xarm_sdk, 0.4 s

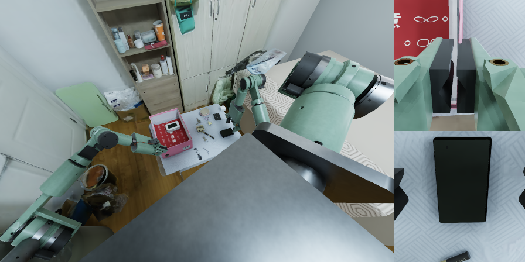R 376 -537 70, -1 0 -100, -96 29 1, 70. L 483 -102 103, -15 -55 -82, -97 25 0, 3. Base. Head -38 55. Camera 95 -40 787, 45 -34 -82, -61 -79 0
right.set_servo_cartesian([376.1, -537.0, 70.1, 179.3, -0.3, -106.7])
right.set_gripper_position(784)
left.set_servo_cartesian([482.6, -102.5, 102.5, 180.0, -34.9, -104.7])
left.set_gripper_position(34)
base.move(0.0, 0.0, 0.0)
head.move(-37.6, 55.3)

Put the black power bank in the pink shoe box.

right.set_servo_cartesian([379.2, -536.1, 68.1, 179.5, -0.4, -106.4])
right.set_gripper_position(797)
left.set_servo_cartesian([482.9, -102.5, 102.5, 180.0, -34.9, -104.7])
left.set_gripper_position(0)
head.move(-37.5, 55.3)
